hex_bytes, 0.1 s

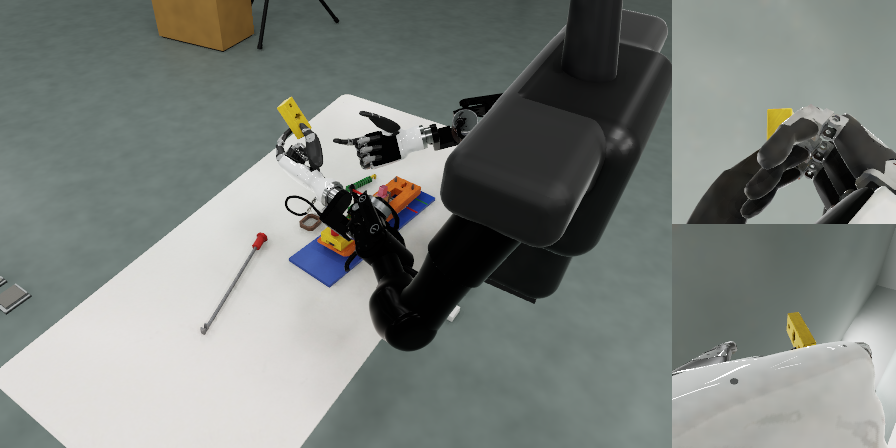R 26 579 993, -81 -59 -8, -59 78 21, 87, tips -34 88 226, -23 191 198, -40 120 158, -60 125 150, -80 130 142. L -81 547 946, -19 -74 64, -85 46 27, 19, tips 36 127 221, 32 163 207, 41 123 159, 61 128 151, 82 134 144. Camera 841, 0 65 76, 100 0 0

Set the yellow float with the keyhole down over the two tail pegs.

7E580F8348447236E3085800800800800800800800800800800800800800800800800800800800800800FFF800800800800800800800800800800800800800800800
